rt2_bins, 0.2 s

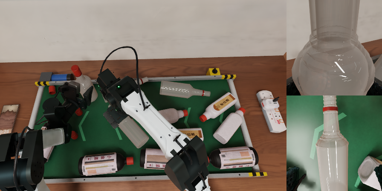R 370 51 159, 14 10 -98, 65 -76 2, 94. L 512 229 143, 92 -37 -12, -38 -93 -2, 66. Camera 78 -37 843, 48 1 -88, -1 -100 -2

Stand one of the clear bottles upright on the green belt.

0 127 127 126 127 130 127 0 128 129 128 129 129 128 187
